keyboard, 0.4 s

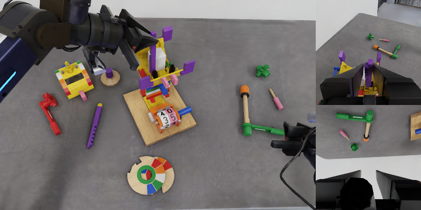R 311 468 225, 0 57 82, -100 -4 3, 28. L -6 357 375, 78 50 37, 43 0 -90, 14. Camera 700, 2 86 51, 100 -2 0

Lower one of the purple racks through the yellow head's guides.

L> d1 f34 x14
